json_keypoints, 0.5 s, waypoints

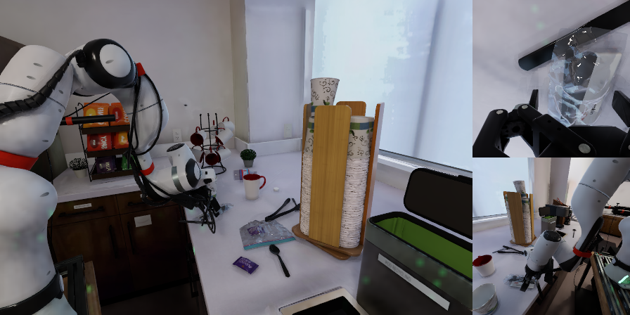R 556 242 15, 36 7 -93, -21 98 -1, 88. Camera 143 -574 512, 54 79 -27, 82 -58 -4
{"arm": {"points": [511.9, 232.9, 126.0, 566.8, 188.7, 14.9, 544.2, 294.3, 14.2]}}

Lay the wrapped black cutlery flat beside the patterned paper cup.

{"arm": {"points": [515.1, 234.1, 119.6, 564.8, 218.8, 8.5, 553.8, 269.0, 8.5]}}
